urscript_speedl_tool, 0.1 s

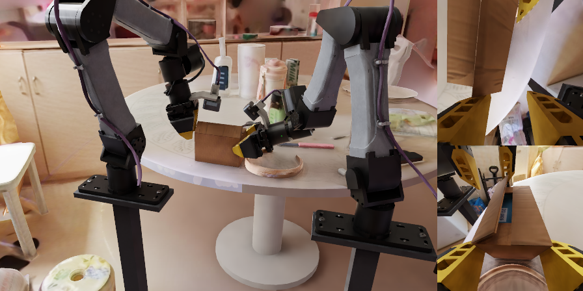R 58 376 862, -91 37 21, 24 4 97, 73. L -72 335 850, 25 97 -3, -7 -2 -100, 50. Camera 430, 0 41 91, 100 0 0

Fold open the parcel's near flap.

speedl(in_tool([0.000, 0.000, 0.000, 0.00, 0.00, 0.00]), a=5) # right
rq_move(163) # right
speedl(in_tool([-0.032, -0.054, -0.024, -0.06, -0.02, -0.01]), a=5) # left
rq_move(120) # left
